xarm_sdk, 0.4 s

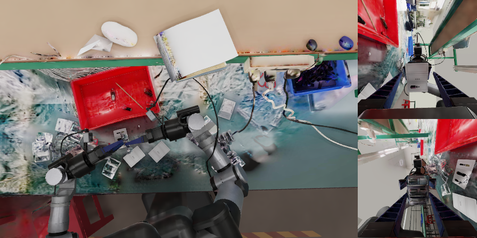R 332 -15 165, 17 99 0, 0 0 -100, 60. L 350 4 166, 18 -98 0, 0 0 100, 88. Camera 279 -217 1071, 7 -3 -100, -39 -92 0
right.set_servo_cartesian([331.9, -15.3, 165.4, -90.1, 0.2, -9.9])
right.set_gripper_position(497)
left.set_servo_cartesian([349.9, 4.3, 166.0, 90.2, 0.0, 10.1])
left.set_gripper_position(725)

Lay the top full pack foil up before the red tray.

right.set_servo_cartesian([331.9, -15.3, 165.1, -90.1, 0.2, -9.9])
right.set_gripper_position(161)
left.set_servo_cartesian([351.8, -5.8, 166.1, 90.1, 0.0, 10.1])
left.set_gripper_position(395)
